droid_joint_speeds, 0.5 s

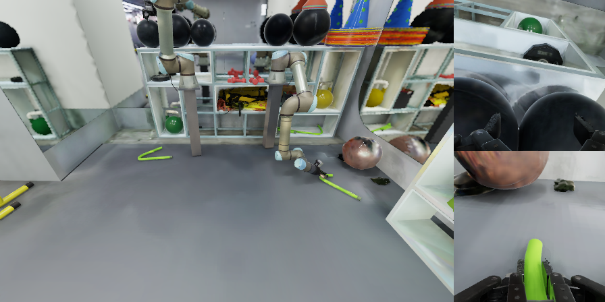R joints 261 36 40 -152 -32 74, -547 -648 -3, -1 -86 -50, -100 1 0, 24. L joints 109 -115 106 -110 -100 18, 373 590 1046, 49 0 -87, 1 100 1, 88. Camera -1538 341 971, 83 -15 -54, -18 -98 -1

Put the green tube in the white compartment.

[0.00, -0.20, 0.32, -0.12, 0.00, 0.00, 1.00, 0.00, 0.00, 0.00, 0.00, 0.00, 0.00, 0.00]
